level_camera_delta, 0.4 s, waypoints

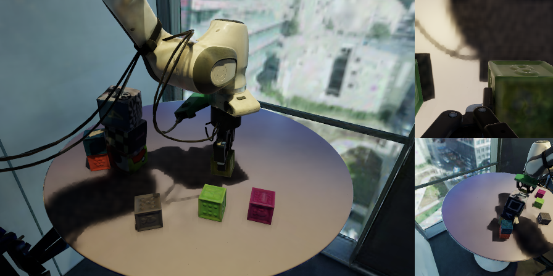R 56 381 554, 3 100 2, 29 -2 96, 55. Camera 439, 1 49 87, 100 -3 0

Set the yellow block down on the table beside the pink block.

R502526501499498503460
